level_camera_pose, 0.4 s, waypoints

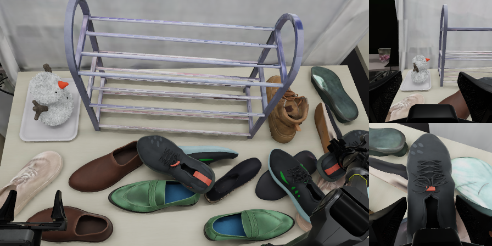R 631 945 352, 41 82 40, 56 12 -82, 87. L -299 789 170, -2 -2 100, 100 2 2, 100. Camera 1046, 8 90 44, 100 -9 0
R658736338541582540556512418087 L425697293498498600600502502100

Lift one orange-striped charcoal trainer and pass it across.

R657728338540583539557511418046
